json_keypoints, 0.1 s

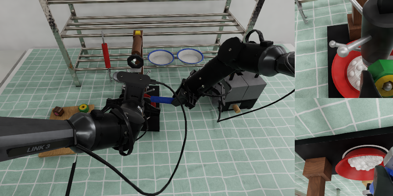R 388 -71 108, 16 52 -84, -96 28 0, 20. L 375 54 123, 82 -5 -57, -16 -98 -14, 32. Camera 0 29 528, 69 -2 -72, -3 -100 -1
{"right": {"points": [369.6, -133.6, 208.8, 407.4, -76.3, 108.3, 369.1, -65.1, 108.2]}, "left": {"points": [276.3, 60.3, 191.3, 370.9, 28.8, 119.7, 379.1, 79.4, 127.1]}}

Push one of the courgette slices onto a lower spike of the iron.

{"right": {"points": [370.2, -133.5, 207.7, 397.3, -73.2, 107.0, 378.1, -67.8, 107.1]}, "left": {"points": [278.1, 65.4, 185.7, 374.1, 33.5, 117.2, 382.7, 77.9, 123.9]}}
